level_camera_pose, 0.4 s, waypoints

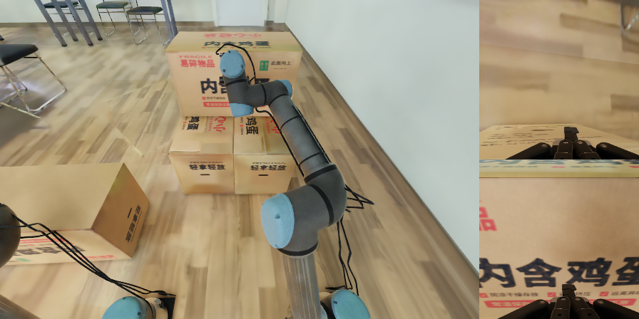R -23 399 847, 0 58 81, 100 0 0, 0. L -1142 598 386, -23 94 23, -5 -25 97, 0. Camera 973, 0 73 68, 100 0 0
R494600462500558581600500500000 L215649347477594523495475597000

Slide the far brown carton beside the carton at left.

R498602457503563578600503494000 L215656349476594523495475597000
